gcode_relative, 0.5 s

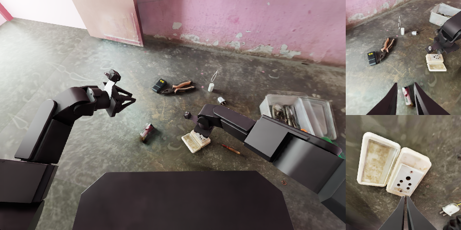R 505 -124 73, -5 -7 -100, 83 -55 0, 4. L 544 174 312, 47 -67 -57, -82 -57 -1, 24. Base. Camera 216 22 762, 49 0 -87, -1 -100 -1

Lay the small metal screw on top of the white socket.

T1 G91 G1 X3.0 Y-1.8 Z-28.2 A-0.1 B0.1 C-0.3 S1.3
T2 G91 G1 X0.0 Y0.0 Z0.0 A0.0 B0.0 C0.0 S25.2
